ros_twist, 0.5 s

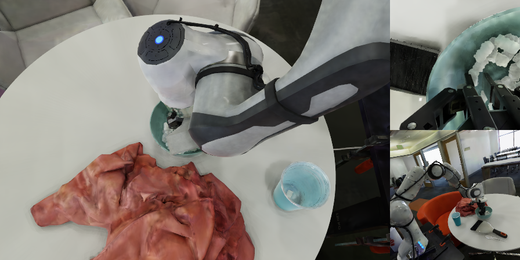R 605 -142 19, -17 -14 -97, 93 29 -21, 18. Camera 599 162 606, 3 -45 -89, -100 -7 0

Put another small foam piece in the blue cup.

twist: {linear: {x: -0.001, y: 0.000, z: 0.000}, angular: {x: 0.00, y: 0.00, z: 0.00}}
gripper: {position: 0.019}
